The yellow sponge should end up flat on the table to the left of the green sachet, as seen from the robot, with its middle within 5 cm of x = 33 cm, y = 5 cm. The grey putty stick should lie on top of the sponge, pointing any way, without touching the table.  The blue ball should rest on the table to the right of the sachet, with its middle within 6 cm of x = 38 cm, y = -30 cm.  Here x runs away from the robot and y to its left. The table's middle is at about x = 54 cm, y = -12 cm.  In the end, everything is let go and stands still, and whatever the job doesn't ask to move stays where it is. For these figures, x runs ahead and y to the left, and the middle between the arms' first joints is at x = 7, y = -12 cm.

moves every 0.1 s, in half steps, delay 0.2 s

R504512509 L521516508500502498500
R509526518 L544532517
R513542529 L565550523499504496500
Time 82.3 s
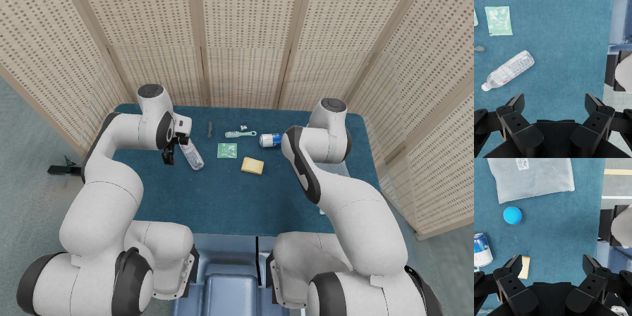C560 R572713365499600497495497400085e567626249 L451711373501600500496500400085e443626256

R518558534 L583568524497504493500
R521568537 L589576526495504493500
R521560529 L571566520495502495500
R525560529 L569564520495502495500
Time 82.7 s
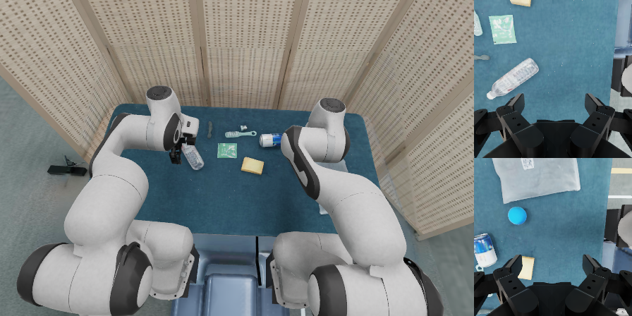C560 R572717369499600499495499400085e568624253 L458715377502600502492502400085e443624259

R527560530498498498500 L571562522495502493500
R530562534 L579564524495502493500
R527552528 L568554519495500493500
R529556528 L571556522495500495500
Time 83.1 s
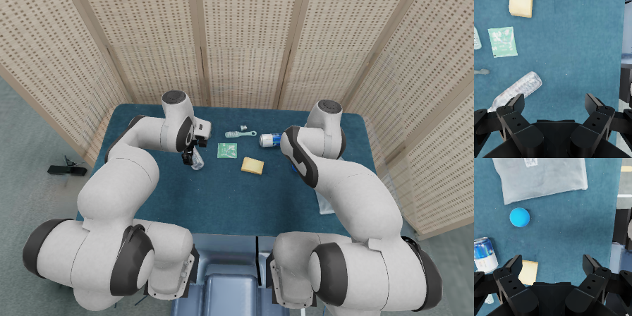C560 R574724374499600499494499400085e568621262 L468723380504600501489501401085e443621268

R530558532 L575556525495502493500
R533562537 L582560530495502493500
R530552532 L570552526495502493500
R530554534 L574556527495500495500
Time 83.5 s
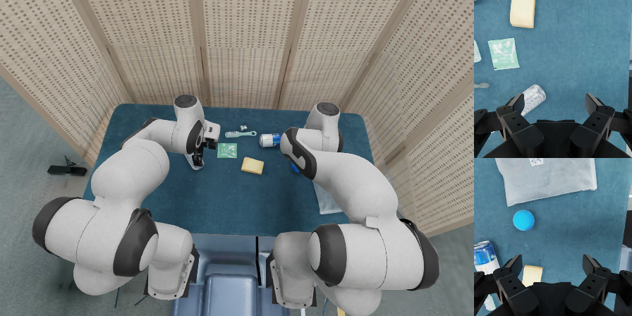C560 R576731378499600499493499400085e569619270 L476731383507600500487501401085e445619277

R531554539498496498500 L578558528495500493500
R532558543 L586562529495502493500
R530550536 L573554524495502493500
R530554536 L575558525495500493500
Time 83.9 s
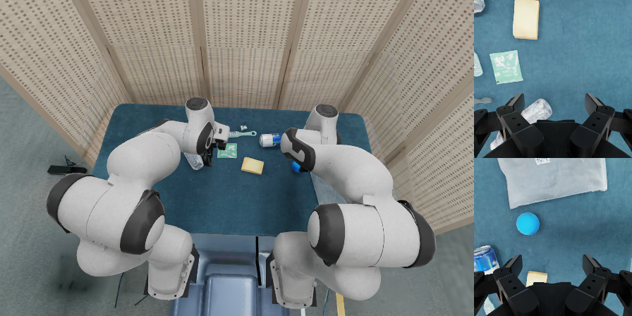C560 R578738382499600500493500400085e570618279 L486738386509600500485501401085e447618288

R531556539 L576560527495500493500
R532560543 L584564529495500493500
R530552536 L573554524495500495500
R530556536 L577558525493500493500
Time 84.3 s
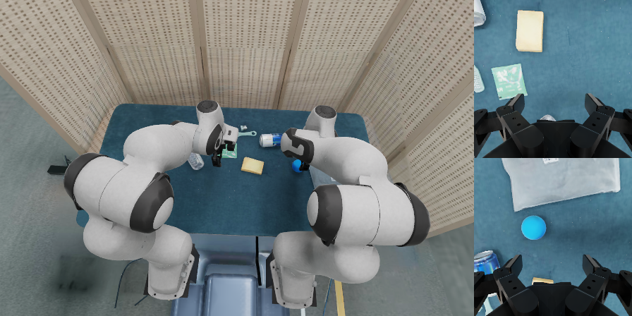C560 R580745387499600500494500400085e570618289 L495745390511599499482501402085e450618299

R529558538498496500500 L578560528495502493500
R530560543 L584564529495502493500
R528552536 L573556524495500493500
R524548531 L577558525495500493500
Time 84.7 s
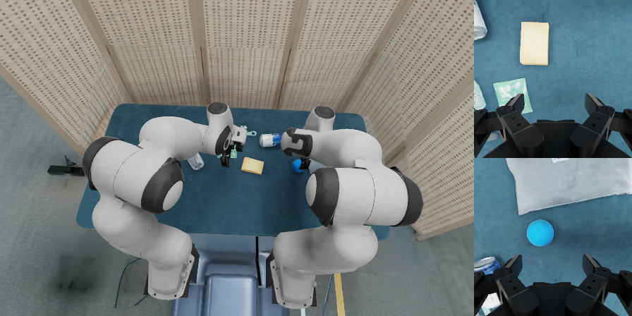C560 R582752392500600500494500400085e571619299 L504752393513599498480501402085e454620309

R521542527500498500500 L577558525495500493500
R518536524 L577558525495500493500
R517532520 L571554522495500493500
R515524515 L554544517497500495500
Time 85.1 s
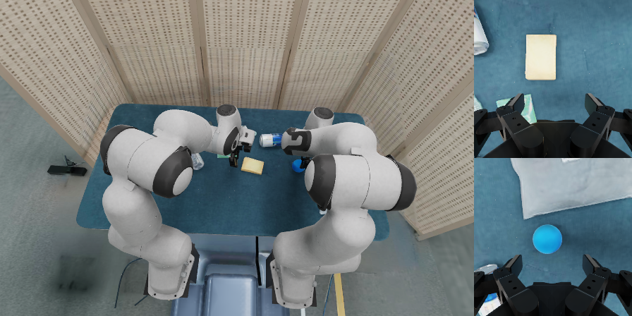C560 R585758396500600500494500400085e572621307 L514759396515599497478501403085e458624319

R514518511 L546538515
R513512509 L540532512497498495500
R511510506 L537528511
R511510504 L535526509
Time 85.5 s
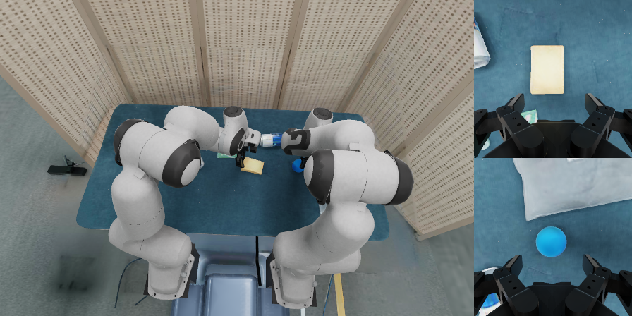C560 R585760398500600500494500400085e572622310 L520764399517598496476500403085e462628326

R510510502 L531524508
R510510502 L531524506
R510510502 L529524506498498498500
R510510502 L529524506
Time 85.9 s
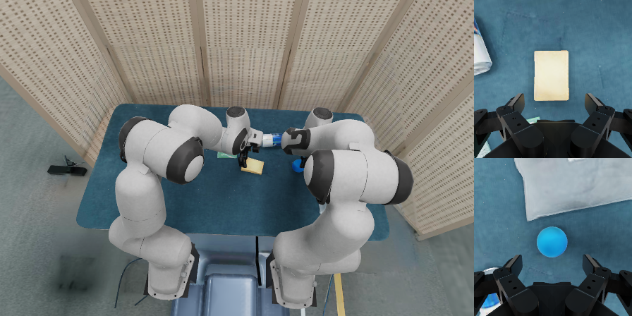C560 R585760398501600500494500400085e572622310 L524766400518598496476500403085e463630329

R510510502 L526522505
R510510502 L520520504
R506508503 L516516503
R501504504 L512514502
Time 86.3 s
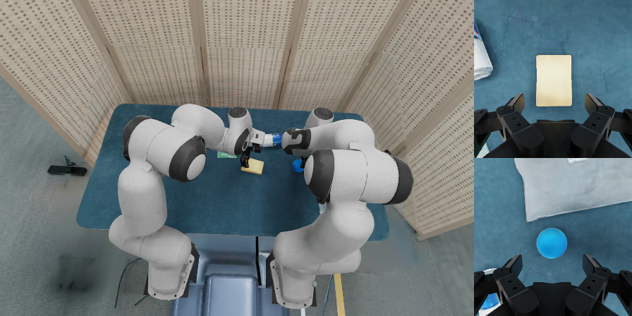C560 R586761398501600500495500400085e573622311 L526768401519598496475500403085e464631331

R497502504 L512512502
R497500504 L510512502
L510512500
L510512500
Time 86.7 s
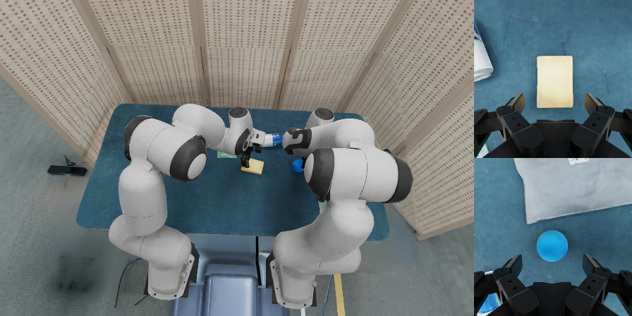C560 R587761399501600500495500400085e573622312 L526768401519598496475500403085e465631332

L510512500
L510512500
L510512500
L510512500
L508508502
L504504501
hold
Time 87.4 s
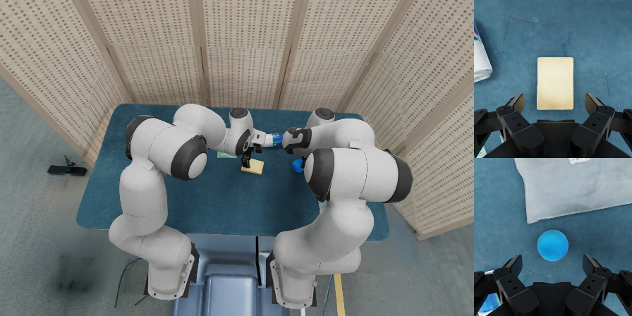C560 R587761399500600500495500400085e573622312 L527769401519598495477500403085e465632332

hold
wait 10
R500518500 L505508497
R500536498 L511518494
R502556498 L516532491
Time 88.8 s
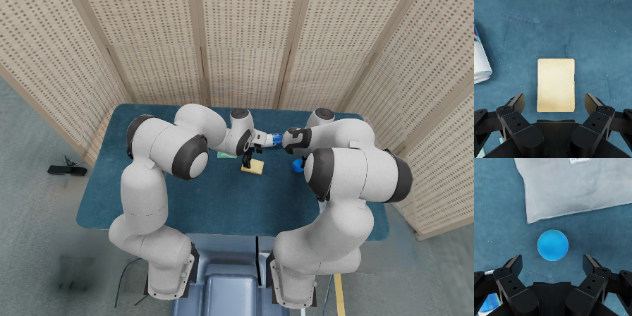C560 R587761399500600500495500400085e573623312 L528770401519598495477500403085e465633333

R502568498 L518544489
R503568496 L518552489
R503558496 L516552493
R502538498 L511542496
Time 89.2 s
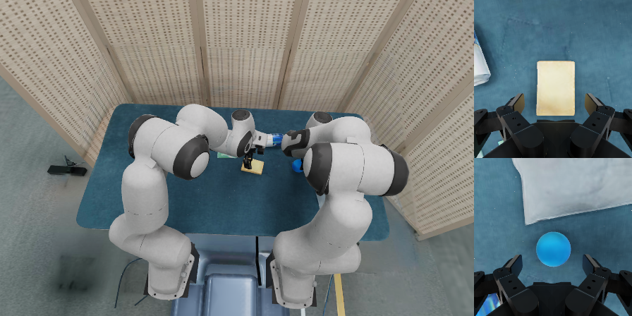C560 R587768399500600500495500400085e573625317 L529772400519598496477500403085e466633334

R502526502 L508536500
R501518504 L507530504
R501516504 L507528505
R502518502 L507528505
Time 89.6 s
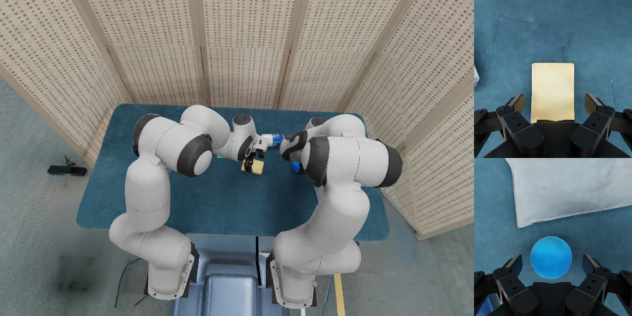C560 R587775398500600499495499400085e574627323 L530777399519598495477500403085e468636337

R502520502 L507528505
R502520502 L507528504
R502518502 L506528503
R502512502 L506524503
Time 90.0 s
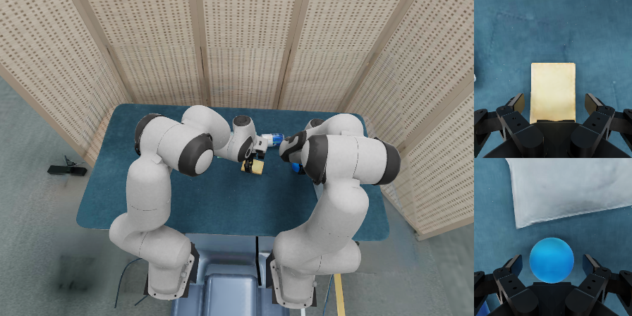C560 R587778398500600500495500400085e574629325 L530779399519598495477500403085e468637338

R502506502 L505520505
R502500502 L507516505
R502498502 L507514505
L505514505
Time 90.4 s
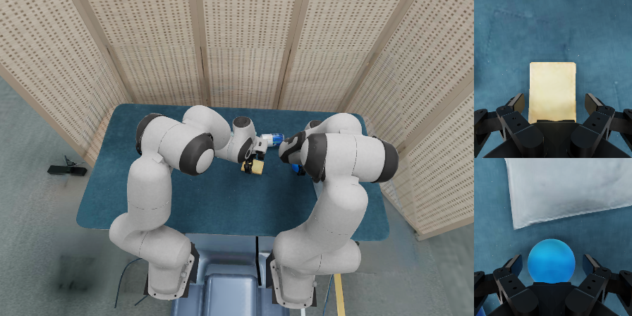C560 R587780398500600499495499400085e574630326 L530780399519598495477500403085e469637339

L506514503
L506514503
L506514503
L506514503
L506514503
L504514503
L503512505
L499508504
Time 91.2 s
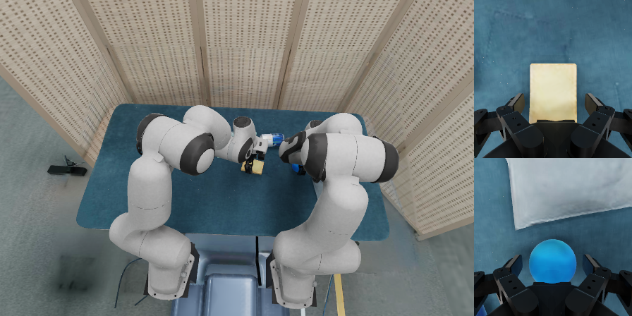C560 R587780399500600500495500400085e574630327 L531781399519598495477500403085e469638339

L497504506
L497500506
L495500503
L495500503
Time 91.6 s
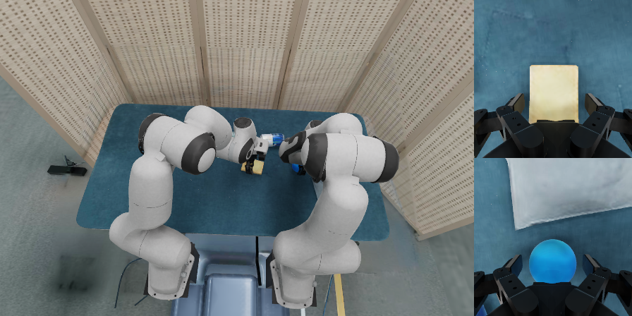C560 R587780399500600500495500400085e575630327 L532782399519598495477500403085e469639340

L495500503
L495500503
L495500503
L495500503
L495500503
L496500501
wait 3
R500500500500500500460 L500498500500502500460
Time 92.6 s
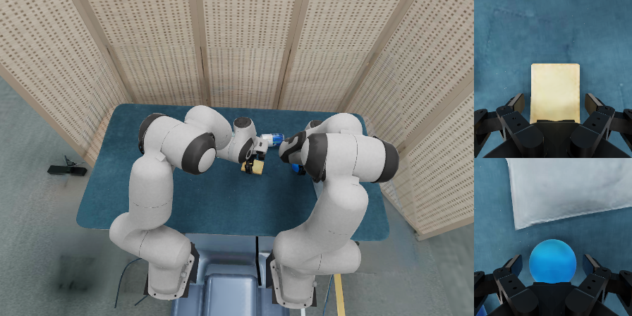C560 R587780399500600500495500400085e575630327 L531782400519598495477500403085e470639340

R500500500500500500460 L498500500500502500460
R500500500500500500460 L498500500500502500460
R500500500500500500460 L498500500500502500460
R500500500500500500460 L498500500500502500460
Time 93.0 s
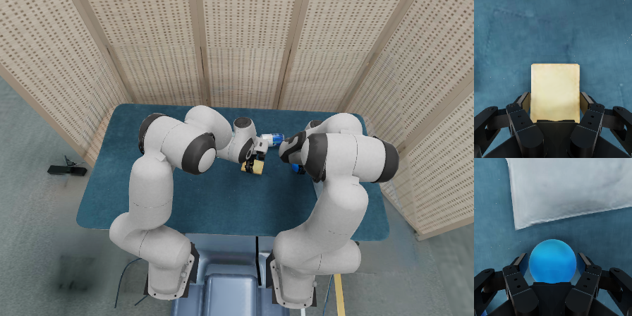C560 R587780399500600500495500400062e575630327 L531782400519598495477500403062e470639340

R500500498500500500460 L498500500500502500460
R500500498500500500460 L498500500500500500460
R500500498500500500460
hold
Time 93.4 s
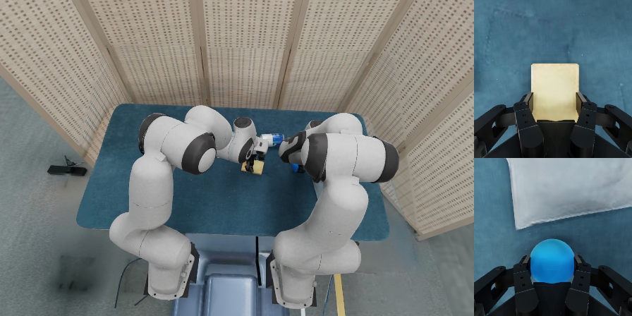C560 R587780399500600500495500400050e574630326 L531782400519598495477500403056e469639340

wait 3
R500482498 L498474498
R500464498 L498448498
R490434488 L479410484500518500490
R479408473 L458378467498532500490
R464412456 L432390450498540500490
R451428439 L411414434498538500490
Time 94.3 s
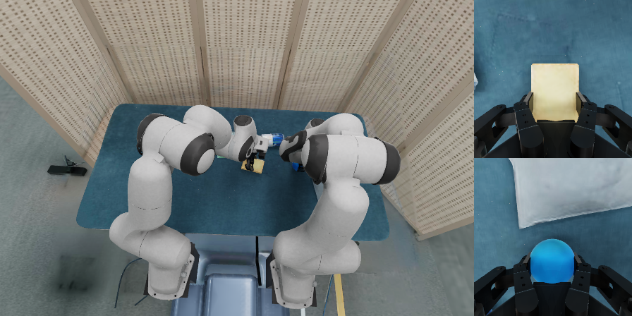C560 R587776399500600501495501400050e574628324 L531778400519598495473500404055e468637337

R443448430 L402446420498534500490
R453470440 L423472428496524499490
R455482440 L427484426496524497490
R454488442 L429486427496526497490
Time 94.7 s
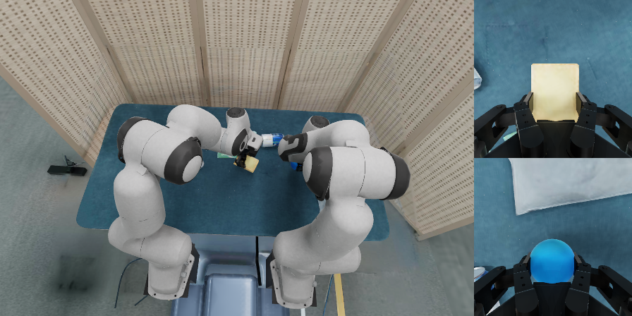C560 R581767394499600501496501400050e572623312 L521766396517598492454501411055e462629328

R449492439 L421486423496530497490
R457492451 L433484436498522498490
R455490450 L430482433498522498490
R453488450 L426480430498526498490
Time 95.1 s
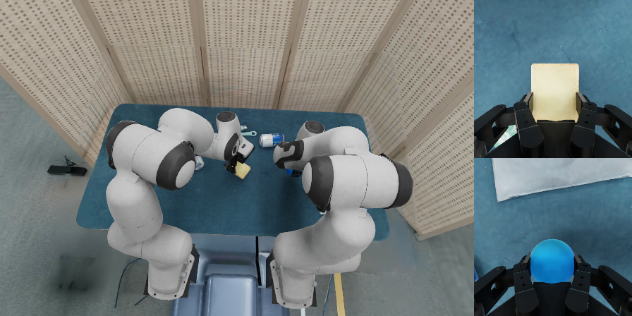C560 R575766386498600500496500400050e571621306 L511767388515598489442500418055e458625323

R448488443 L419480425498530498490
R458488453 L433480436498522498490
R457490451 L429480435498522498490
R455492450 L426482432500524498490
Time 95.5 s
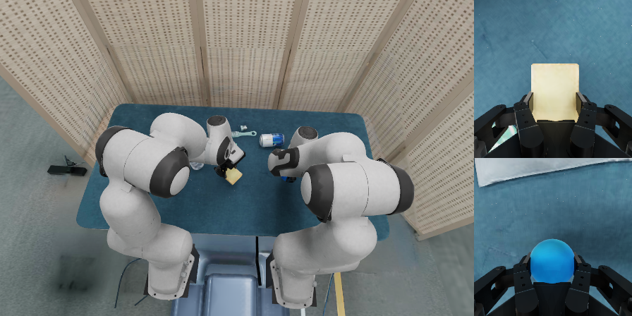C560 R569766379498600499496499400050e569619301 L501767382514598487431500427055e456623317

R448496445 L417484427500528498490
R458496455 L430484439500522498490
R459508457 L426484439498522500490
R461520460 L423482436498524498490
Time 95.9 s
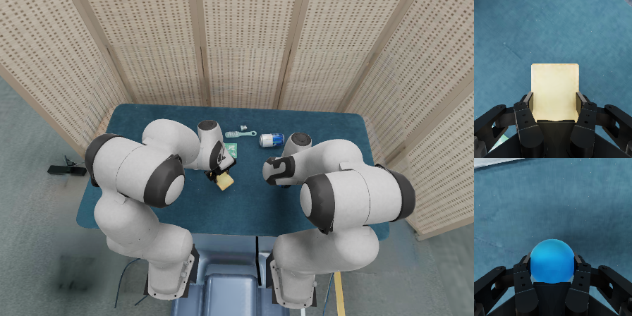C560 R563767372499600499497499400050e568619297 L492766375512598485422500437055e454620310

R457532459 L414484430498528498490
R464528466 L428484441500520498490
R472534476 L428496441500522498490
R480540488 L426508439502526498490
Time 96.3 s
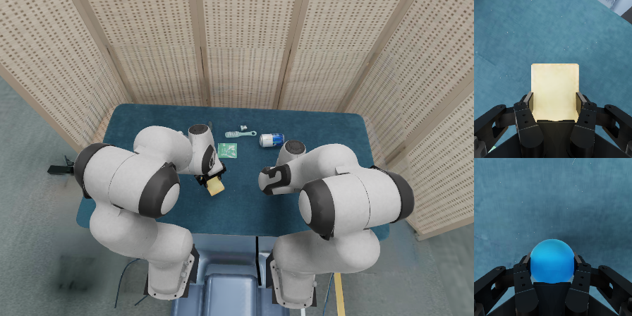C560 R558769366500600500497500400050e567618295 L482766368510598482414499448055e452619304

R483548495 L421518436500530500490
R484542497 L434516450502522500490
R484538499 L448526463502518500490
R485530501 L462534476504518501490
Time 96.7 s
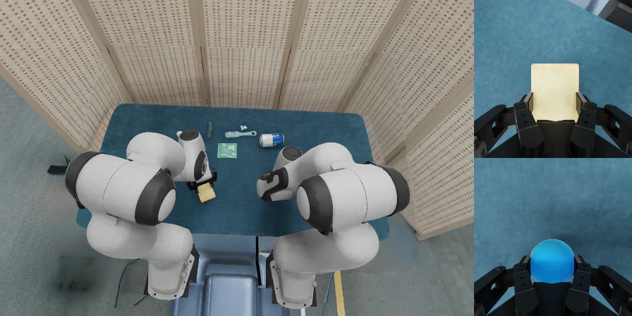C560 R556773364500600501497501400050e566619299 L474768361508598480408500460055e450618300

R487524504 L471540482504516501490
R488520508 L475544483502514502490
R488518508 L479544484498512502490
R490514508 L480538486498510502490
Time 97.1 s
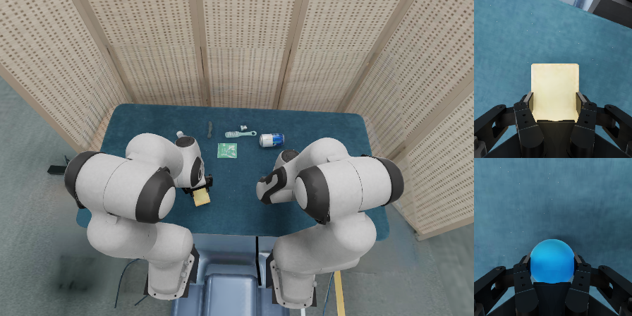C560 R556777363499600501496501400050e566620304 L469772358507598482405501468055e450618301

R490512508 L483532491498508500490
R490510510 L485528493
R490508510 L487526495
R492508511 L489526496
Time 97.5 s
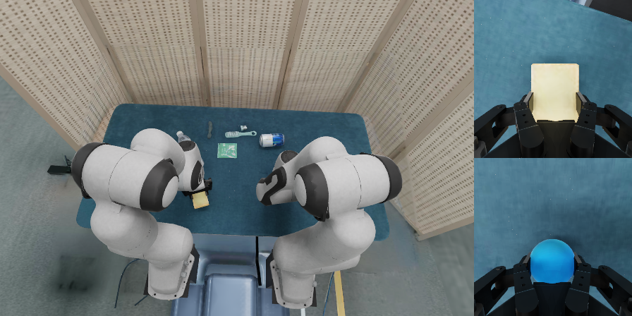C560 R556778363499600501496501400050e566621305 L468777357505598481404500472055e451619307

R492508511 L489526496
R492508511 L491520496
R492508511 L491516496
R492508511 L492510498
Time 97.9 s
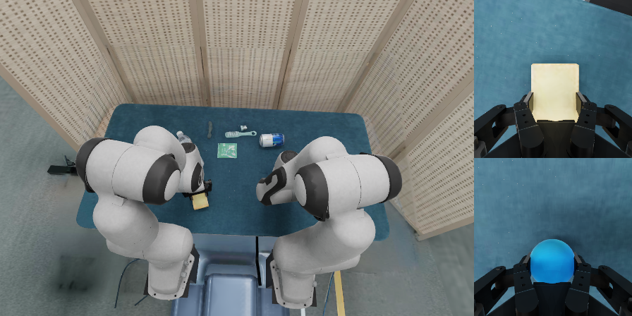C560 R556778363499600501496501400050e566621306 L468780356505598482404500473055e451620310

R492508511 L492506500
R495506507 L492504500
R497504506 L492504500
L492504500
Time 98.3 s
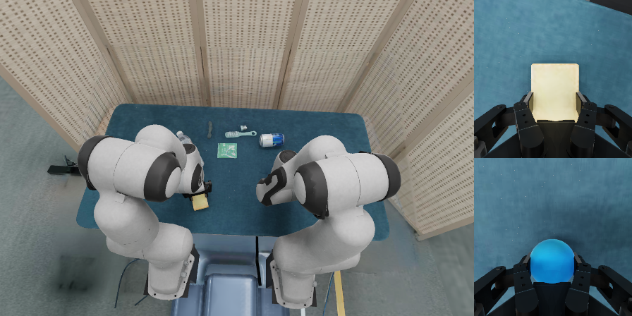C560 R555779363500600500495500400050e566621307 L468781356505598481404500473055e451621312

L492504500
L492504500
L494504501
L496504499
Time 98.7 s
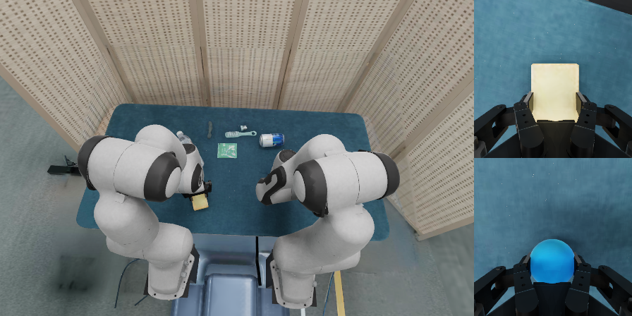C560 R555779364500600500495500400050e565621308 L468781356505598481404500473055e451621312

L498504500
hold
hold
hold
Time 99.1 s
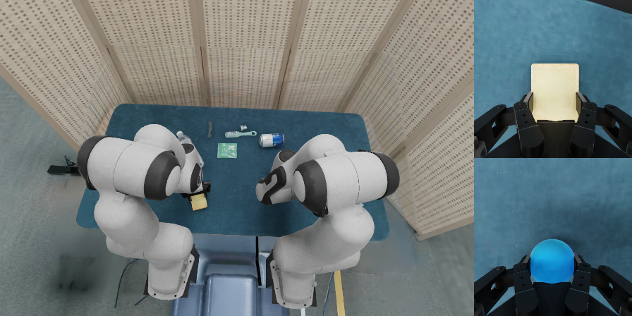C560 R555779364500600500495500400050e565621308 L466781356505598481404500473055e451621312

hold
hold
hold
hold
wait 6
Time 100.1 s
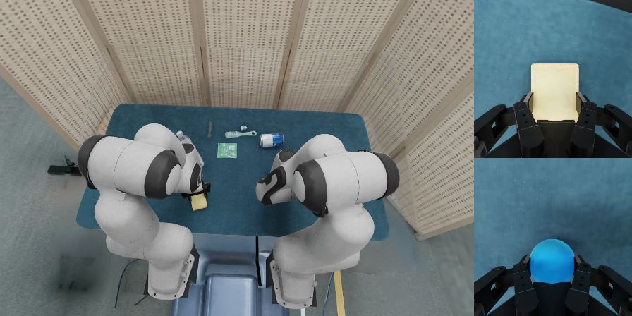C560 R555779364500600500495500400050e565621308 L466781356505598481404500473055e451621313

hold
R500498500500500500534 L502498498500498500530
R500496500500500500534 L502496498500498500530
R500486500500500500534 L500472498500498500530
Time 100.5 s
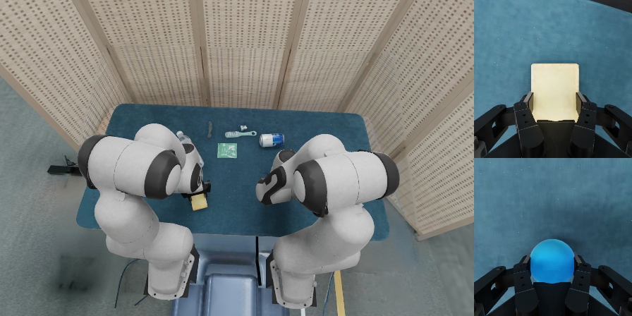C560 R555779364500600500495500400050e565621308 L467781356505598481404500473055e451621313

R500476500500500500527 L500450498500498500522
R500450498498500500516 L501404504500502500510
R500426498500500500505 L500364510500504500500
R503400496 L499356547504508501500
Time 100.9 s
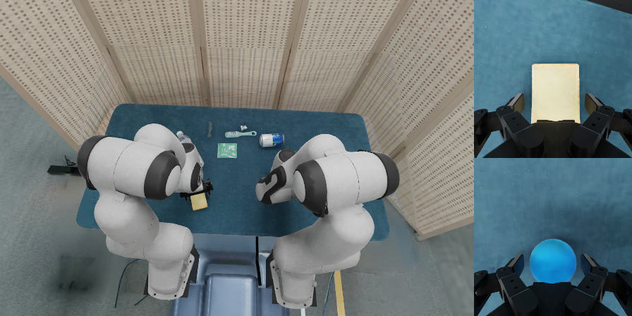C560 R555779364500600500495500400082e565621306 L467780356506598480404500474085e451620310

R505384495 L495366577506510503500
R514390491 L492408592505510505500
R521402488504496503500 L492450594501508506500
R525418485503496505500 L492482590497506506500
